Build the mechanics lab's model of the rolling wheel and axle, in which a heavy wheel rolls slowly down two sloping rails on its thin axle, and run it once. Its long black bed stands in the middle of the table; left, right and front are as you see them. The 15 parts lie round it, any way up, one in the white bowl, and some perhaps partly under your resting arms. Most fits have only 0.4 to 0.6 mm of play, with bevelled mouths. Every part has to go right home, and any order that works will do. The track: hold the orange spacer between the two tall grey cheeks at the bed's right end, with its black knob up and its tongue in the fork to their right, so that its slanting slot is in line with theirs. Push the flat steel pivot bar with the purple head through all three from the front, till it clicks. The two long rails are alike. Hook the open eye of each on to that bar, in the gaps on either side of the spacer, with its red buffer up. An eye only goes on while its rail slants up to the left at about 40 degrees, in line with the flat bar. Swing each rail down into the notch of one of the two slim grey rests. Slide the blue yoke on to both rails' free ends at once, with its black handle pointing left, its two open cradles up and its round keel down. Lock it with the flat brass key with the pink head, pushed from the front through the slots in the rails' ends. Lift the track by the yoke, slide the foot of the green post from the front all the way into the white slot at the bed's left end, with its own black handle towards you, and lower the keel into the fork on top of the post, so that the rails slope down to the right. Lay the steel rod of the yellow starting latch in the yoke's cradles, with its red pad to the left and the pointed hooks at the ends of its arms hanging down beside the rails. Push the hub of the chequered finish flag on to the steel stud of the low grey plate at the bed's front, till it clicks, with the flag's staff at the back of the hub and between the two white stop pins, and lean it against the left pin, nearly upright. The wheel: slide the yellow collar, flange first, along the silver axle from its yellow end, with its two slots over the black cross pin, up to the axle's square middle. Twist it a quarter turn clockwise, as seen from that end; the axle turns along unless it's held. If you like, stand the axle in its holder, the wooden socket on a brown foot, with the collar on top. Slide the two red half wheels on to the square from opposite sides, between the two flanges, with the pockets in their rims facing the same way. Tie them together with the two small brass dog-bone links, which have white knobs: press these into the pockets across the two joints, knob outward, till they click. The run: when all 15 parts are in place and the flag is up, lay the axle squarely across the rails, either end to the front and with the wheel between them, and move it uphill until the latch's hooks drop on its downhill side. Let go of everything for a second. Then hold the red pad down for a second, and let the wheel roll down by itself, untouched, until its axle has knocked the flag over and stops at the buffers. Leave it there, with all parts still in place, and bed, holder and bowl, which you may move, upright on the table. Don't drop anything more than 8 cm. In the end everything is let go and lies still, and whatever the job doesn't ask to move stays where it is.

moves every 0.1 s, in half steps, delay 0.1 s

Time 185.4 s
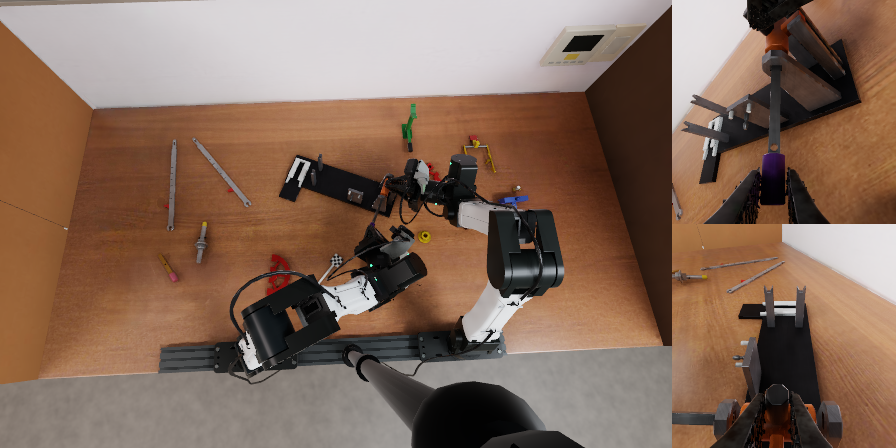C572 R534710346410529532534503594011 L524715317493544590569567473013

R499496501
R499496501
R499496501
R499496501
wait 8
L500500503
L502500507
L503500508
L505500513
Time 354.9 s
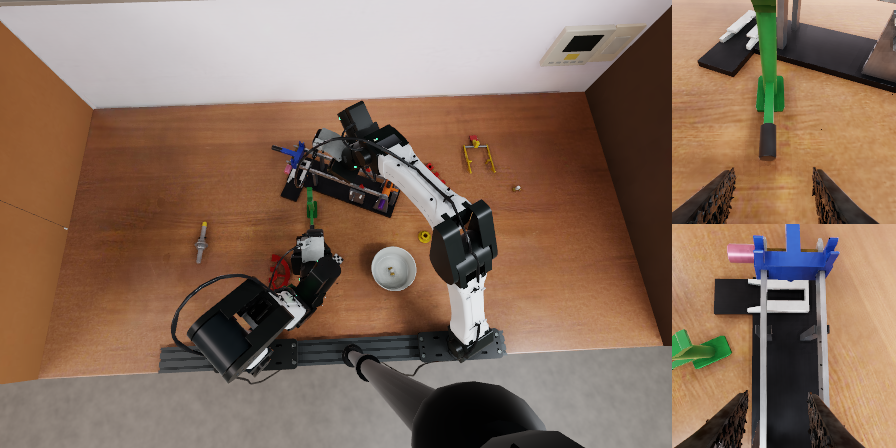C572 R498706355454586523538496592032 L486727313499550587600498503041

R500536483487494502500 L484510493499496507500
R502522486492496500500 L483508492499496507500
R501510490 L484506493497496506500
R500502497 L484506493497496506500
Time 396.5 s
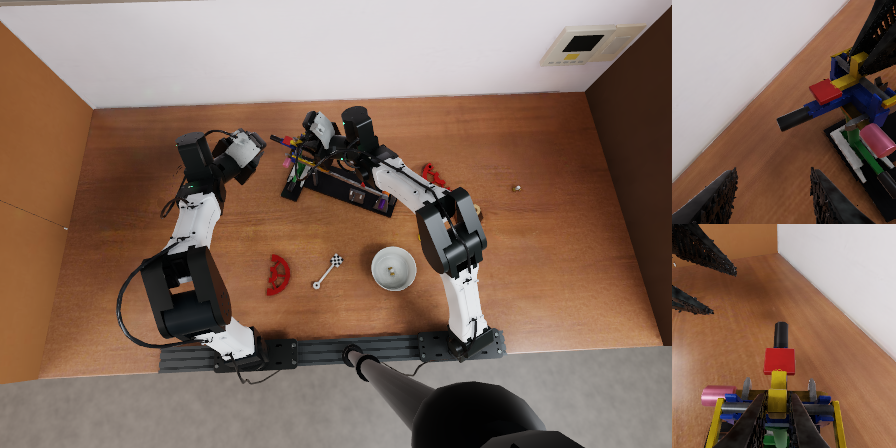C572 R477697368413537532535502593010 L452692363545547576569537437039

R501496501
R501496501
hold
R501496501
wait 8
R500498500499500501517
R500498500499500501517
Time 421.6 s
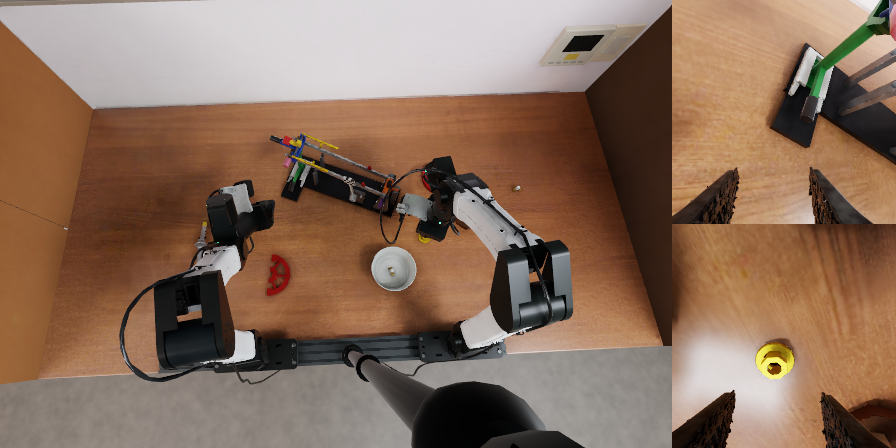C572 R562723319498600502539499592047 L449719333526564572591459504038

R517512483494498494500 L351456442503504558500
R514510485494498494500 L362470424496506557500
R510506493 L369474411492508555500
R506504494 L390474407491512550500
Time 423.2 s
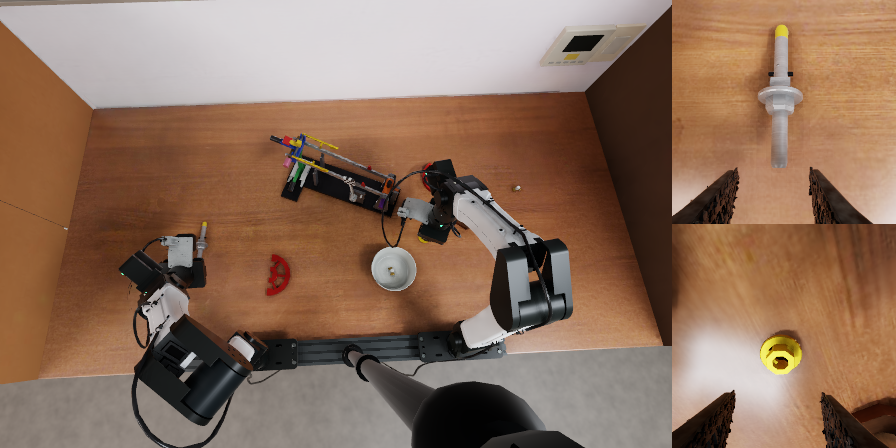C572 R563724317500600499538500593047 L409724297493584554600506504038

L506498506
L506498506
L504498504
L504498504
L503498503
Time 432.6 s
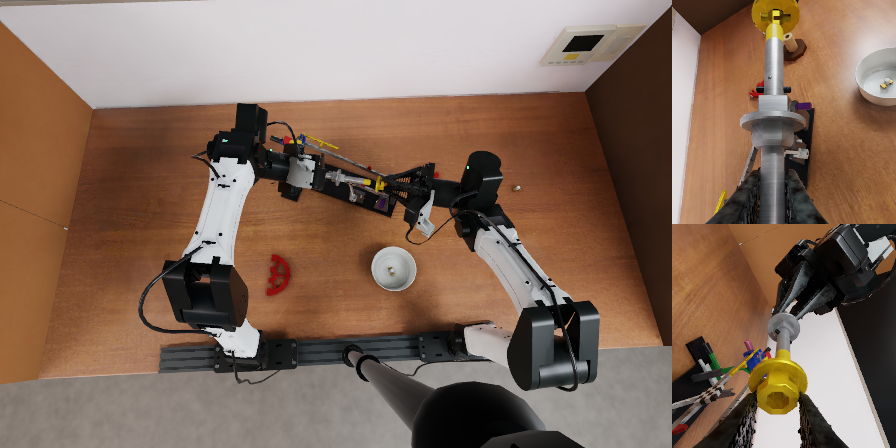C572 R525668327404513523497408538021 L496674334583555510484541410012

hold
hold
hold
hold
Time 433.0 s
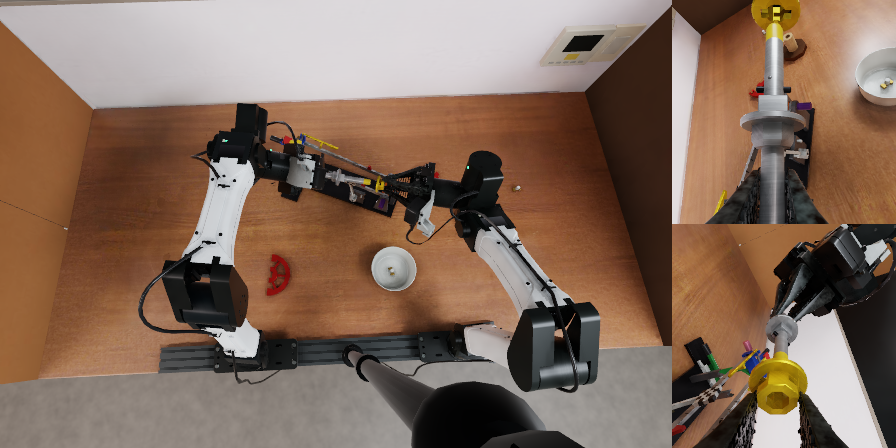C572 R525667327403512523497407537021 L496674334583555510484541410012

R497502503
R494500503
R487500505503502500490
R483500506
R486502506
R490508510499504499490
R490508513
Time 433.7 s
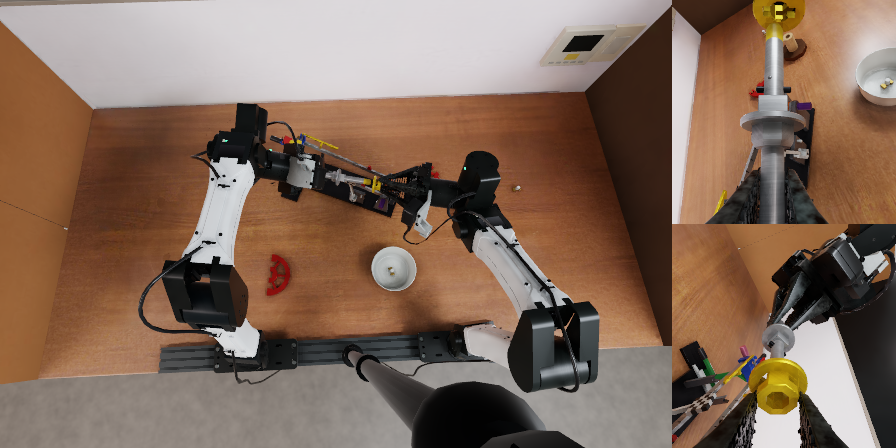C572 R523667326403512522497407536021 L496674334583555510484541410012

R492508514
R492508514500506500490
R495510514499506499490
R496516513496506499490
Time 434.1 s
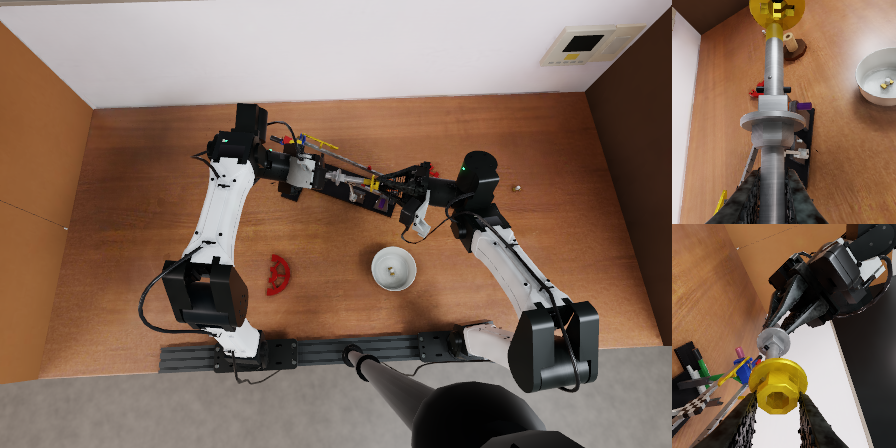C572 R522665326403511522497406533021 L496674334583555510484541410012

R499518513494506497490
R499518513494506497490
R499514510496506499490
R499510507
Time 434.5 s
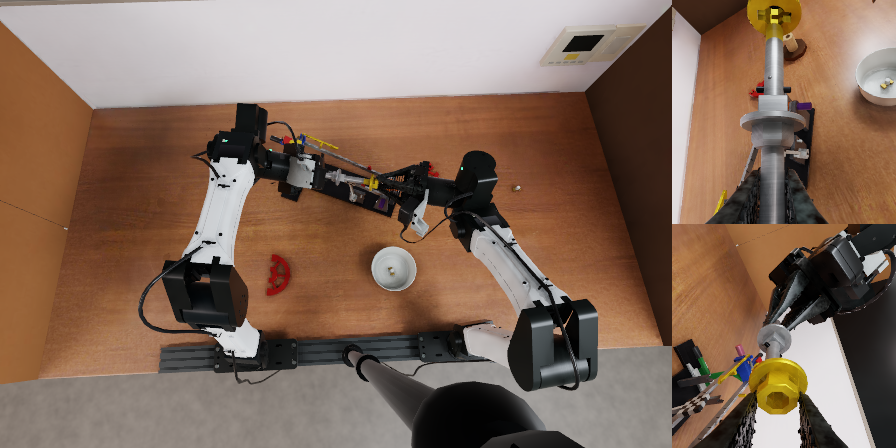C572 R521667327404512524497406534021 L496674334583555510484541410012

R500506503
R500506500
R501506499
R500506497
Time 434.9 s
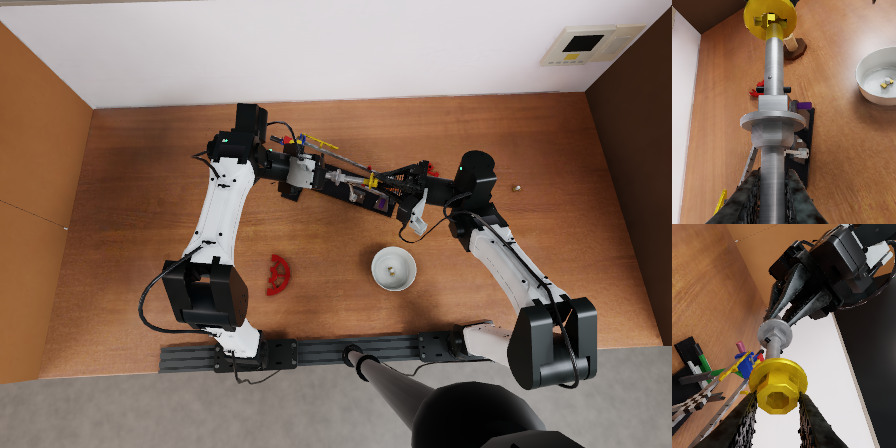C572 R521667328404512525497406535021 L496674334583555510484541410012

R500506497
R500506497
R500506497
R500506497
R500506497
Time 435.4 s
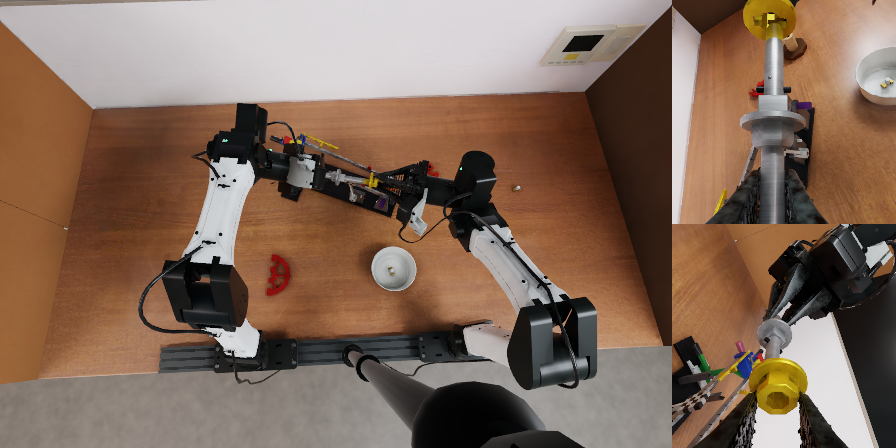C572 R521667328404512525497406535021 L496674334583555510484541410012

hold
hold
hold
hold
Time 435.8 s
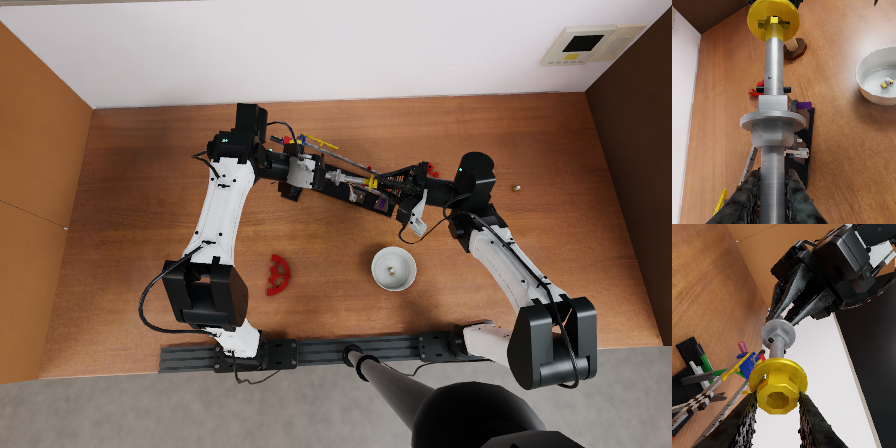C572 R521667328404512525497406535021 L496674334583555510484541410012

R506500500
R514500500
R521500498503500500490
R528500494
R527500492
R520496491507496501490
R504492490507494501490
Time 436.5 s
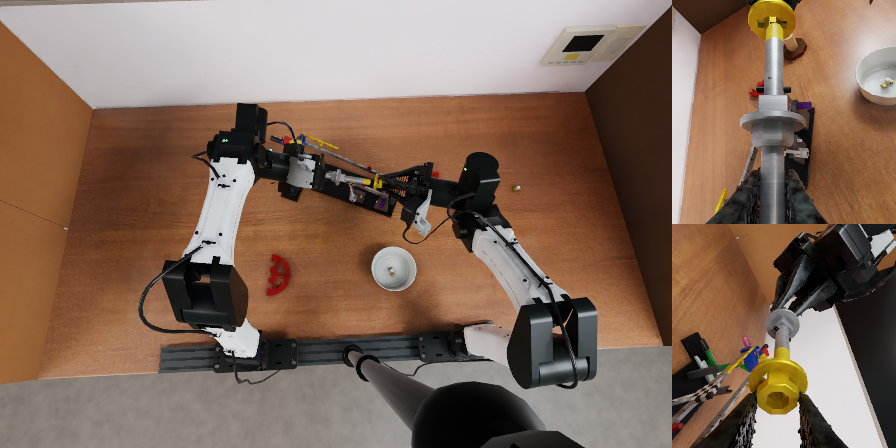C572 R525669328404512526498407537021 L496674334583555510484541410012

R495492490507494501490
R493492493506494500490
R491494495506496500490
R487494496
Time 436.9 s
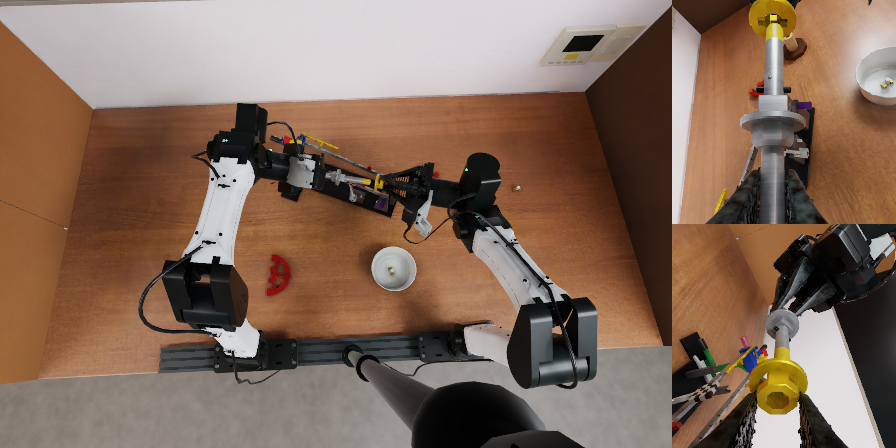C572 R524669328404512525498407536021 L496674334583555510484541410012

R487496499
R490498502
R493498504
R496498504
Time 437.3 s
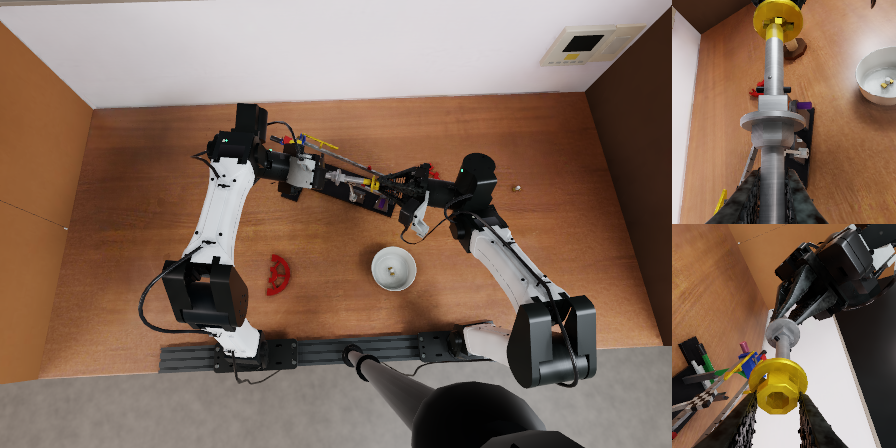C572 R522669327403512523497406534021 L496674334583555510484541410012

R497496506
R499496504
R499496504
R502494504
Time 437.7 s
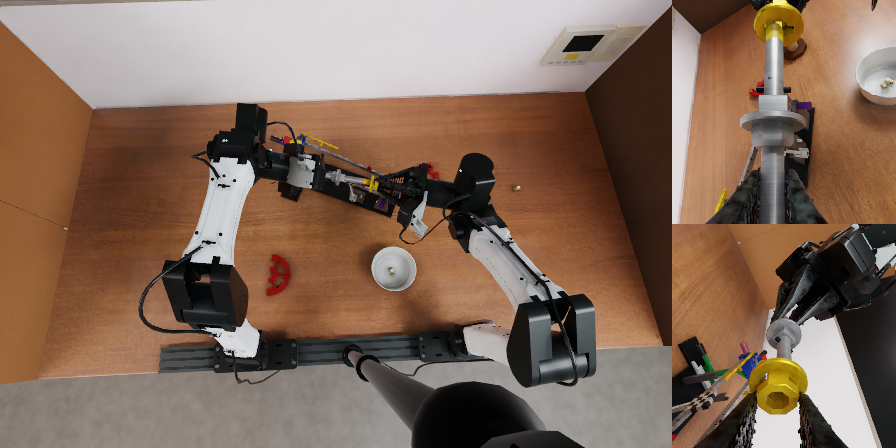C572 R522669327404512524497406534021 L496674334583555510484541410012

R502494504
R500494503
R500494503
R500494503
R500494503
R500494503
R500494503
R500494503
R500494503
R501496501
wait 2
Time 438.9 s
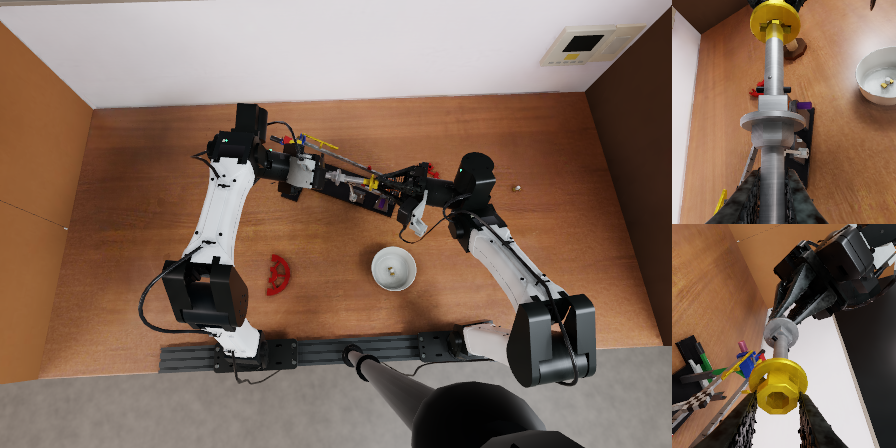C572 R522668328404512524497406534021 L496674334583555510484541410012

hold
R499500501
hold
R493500502
R490500502
R490500502
R489500503
R487500502
R487502502
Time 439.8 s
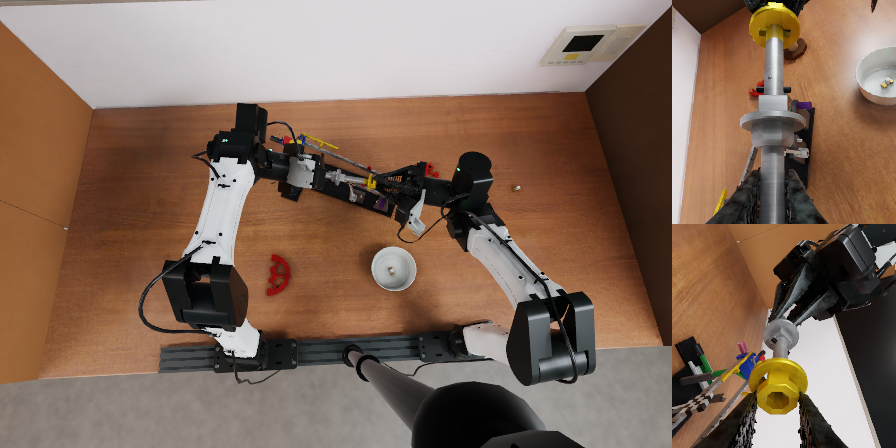C572 R520668328404512524497406534021 L496674334583555510484541410012

R489502503
R492502503
R493500502
R496500502
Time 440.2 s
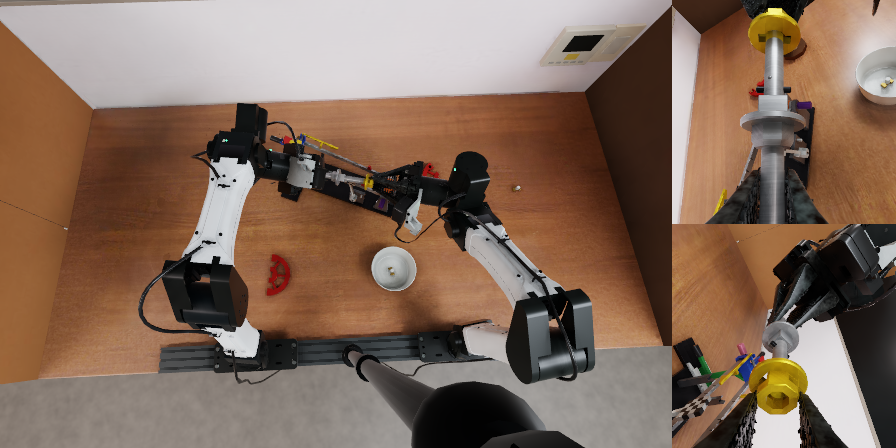C572 R519669328404512524497406534021 L496674334583555510484541410012

hold
hold
hold
hold
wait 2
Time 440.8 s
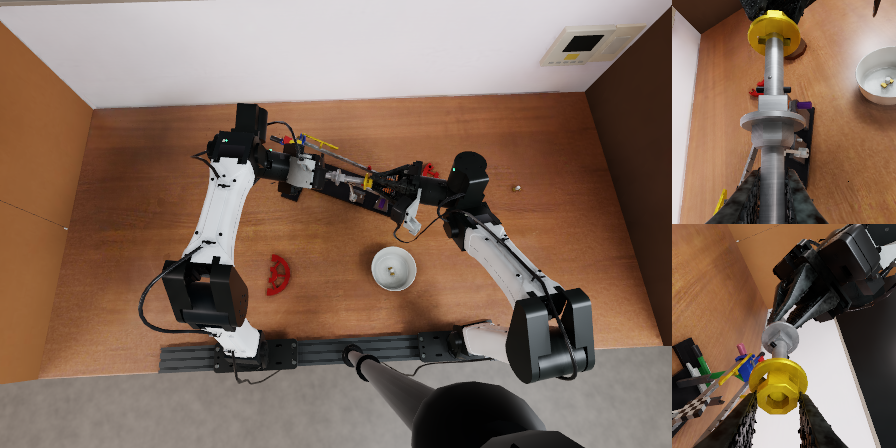C572 R519669329404512524497406534021 L496674334583555510484541410012

hold
R497500500
R494500500
R490502502
R487502502
R486502503
R486502503497500500490
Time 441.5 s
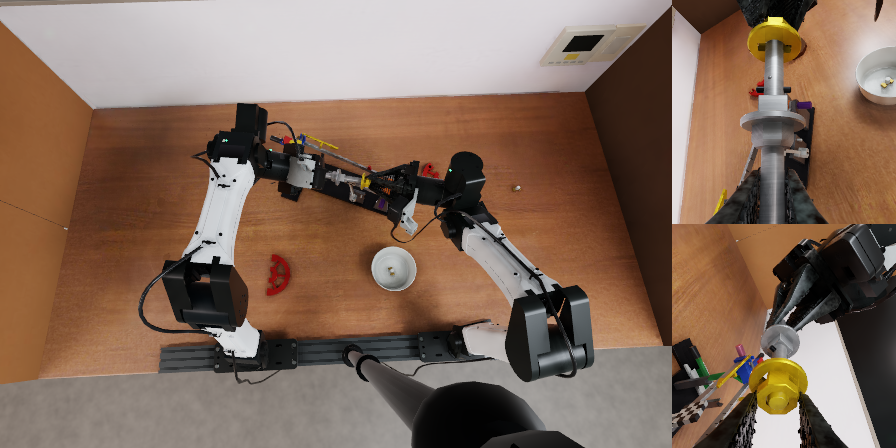C572 R516669329404512524497406533021 L496674334583555510484541410012

R485502505
R485500505
R486500503499502499490
R486502503
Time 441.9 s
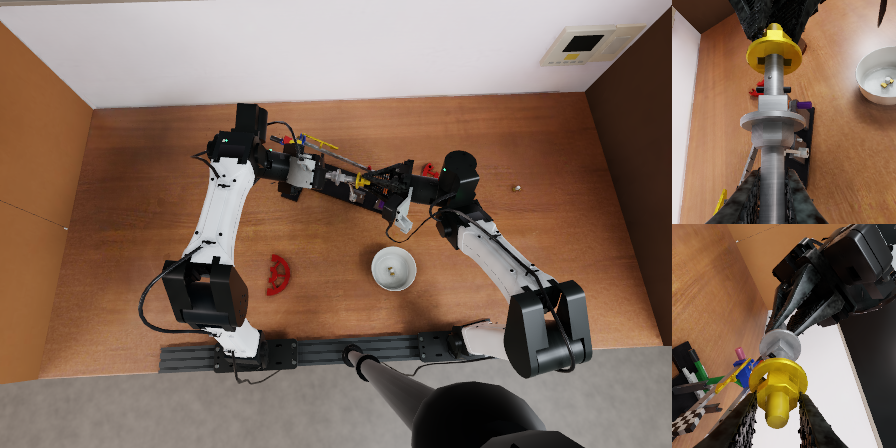C572 R514669330404512524497406534021 L496674334583555510484541410012

R486500503
R485502505
R485502505
R485502505
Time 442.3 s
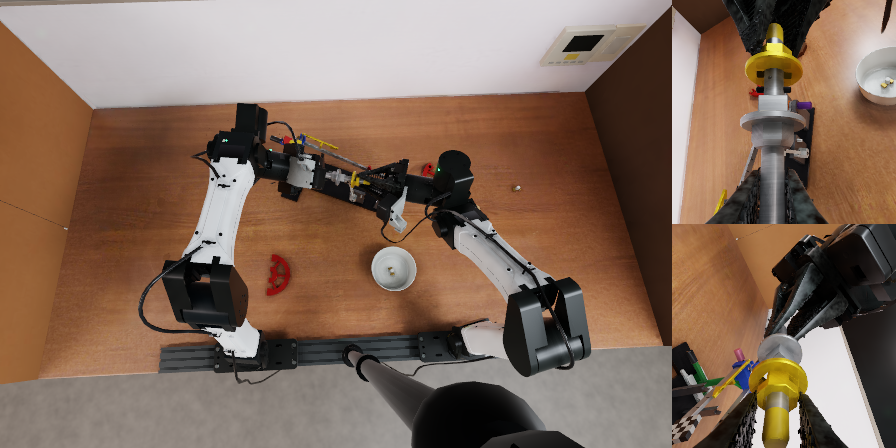C572 R511670330404513524496406534021 L496674334583555510484541410012

R486502503
R486502503
R483502503500498503490
R483502503
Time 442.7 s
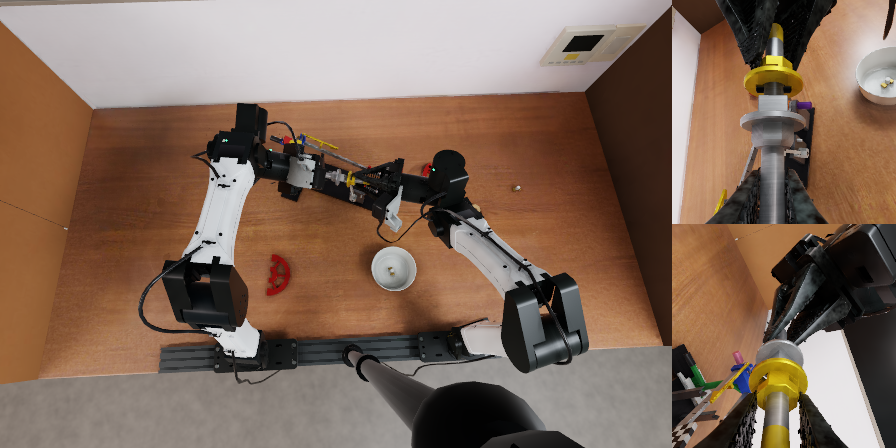C572 R509670331404512524497406533021 L496674334583555510484541410012

R483504503
R483502503500498503490
R484502502
R486504500 L504498498
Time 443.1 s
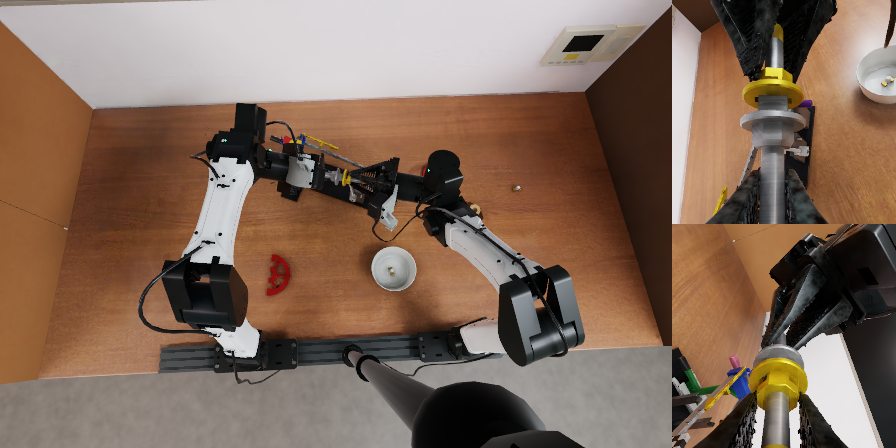C572 R507670332403510523498406533021 L495674334583555511484541410012

R490502499 L506498497
R490500499 L507496496
R491500497 L508496497
R491500497 L508496497
R491500497 L507496496
R490500499 L506496497
R491500497 L507496496
R491500497 L507496496
R491500497 L507496496
R491500497 L507496496
R496498499496500502490 L506496497
R501498499490502502490 L506496497
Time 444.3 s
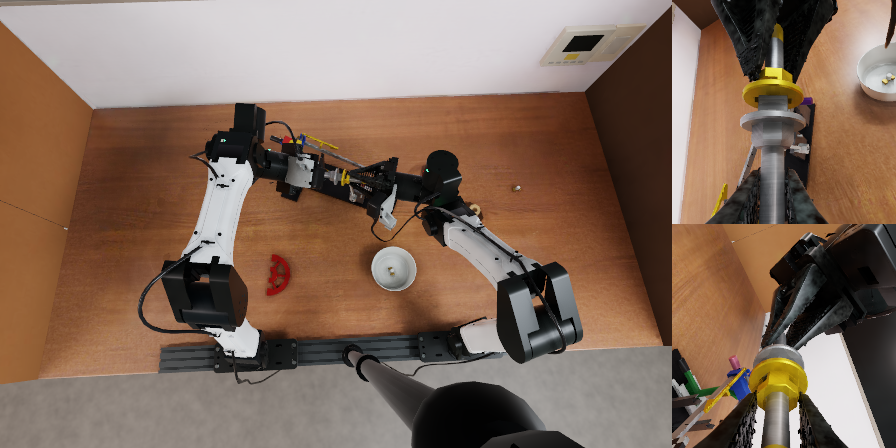C572 R507671332403510523498406535021 L495674334582556511484541410012

R504498498473502505490 L506496497
R504496498459504508490 L507496496
R503496497445506511490 L507496496
R503496497437506514490 L506496497
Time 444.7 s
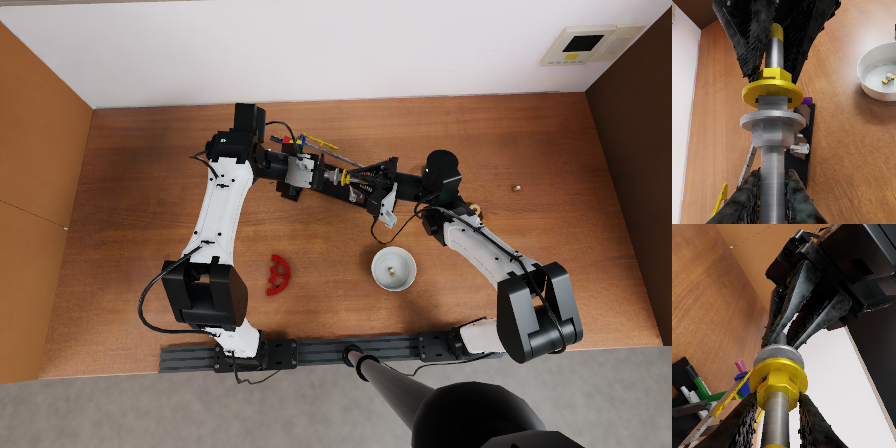C572 R507671332403511523503414551021 L495674334582556511484541410012

R504494498433508516490 L507496496
R504494498430508516490 L506496497
R504494498427508516490 L506496497
R504494498427508516490 L506496497
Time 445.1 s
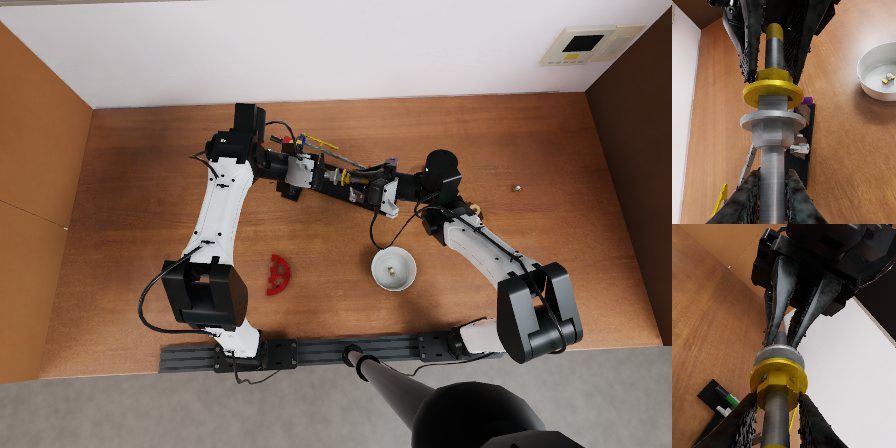C572 R507671332403511523509433574021 L495674334582556511484541410012

R504494498428508517490 L506496497
R504492498428508517490 L506496497
R504494498427508516490 L506496497
R503494500427510516490 L504496498
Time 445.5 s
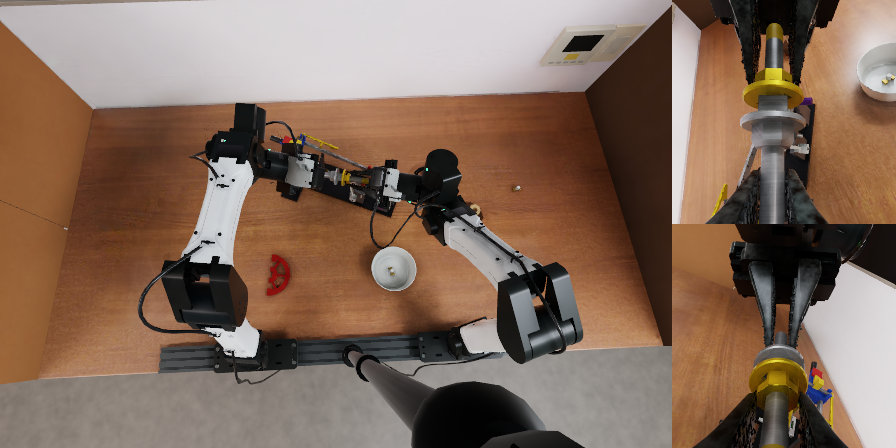C572 R507671331403512522516464592021 L495674334582556511484541410012

R503494500427510516490 L504498498
R504494501427510516490 L504498498
R504494501427510516490 L504496498
R504494501427510516490 L504496498
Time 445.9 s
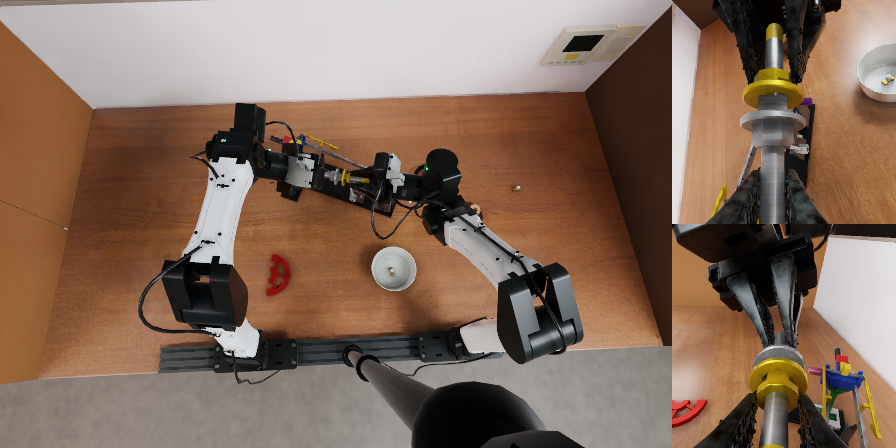C572 R507671331403512521521500598021 L495674334582556511484540410012

R503494503430510516490 L504496498
R503494503433510516490 L504496498
R503494503444508513490 L504496498
R503494503458506510490 L504496498
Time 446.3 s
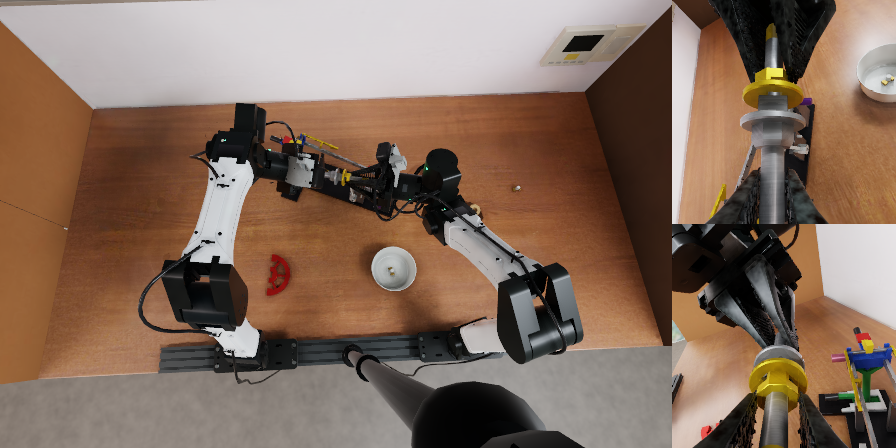C572 R507671331403512521524533591021 L495674334582556511485540410012

R503494503475506506490 L504496498
R504494504486504503490 L504496498
R503496503490504502490 L504496498
R503494503493504502490 L504496498
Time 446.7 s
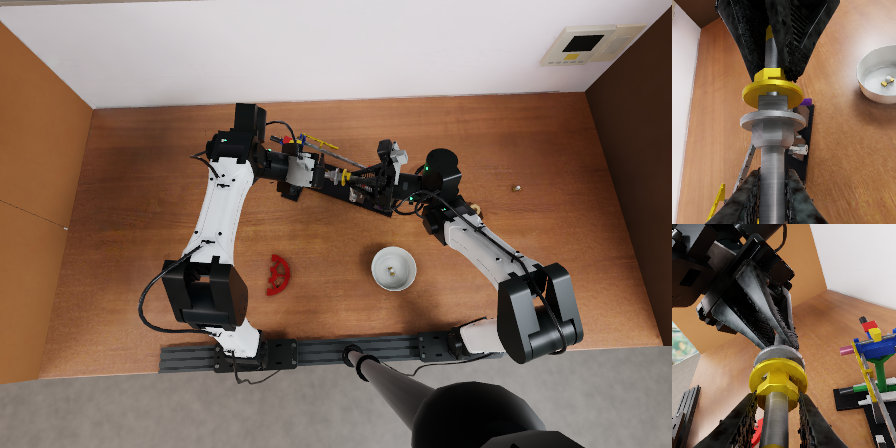C572 R507671331403512521524540588021 L495674334582556511485539409012

R503496503493504502490 L504496498
R503496503493504502490 L504496498
R503496503493504502490 L504496498
R503496503493504502490 L504496498
R503496503493504502490 L501498499501502499490
R503496503493504502490 L500500500500500500490
R503496503493504502490
R503496503493504502490
R503496503493504502490 L500500500500500500528
R503496503493504502490 L500500500501500501528
